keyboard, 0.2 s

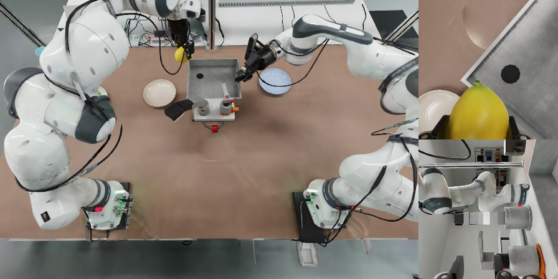R 116 584 489, -75 0 -66, -2 100 3, 32. L -116 602 639, 2 100 -1, 66 -2 -75, 59. Camera 937, -1 94 35, 100 1 0

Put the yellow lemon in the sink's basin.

L> d25 f6 s8 x41
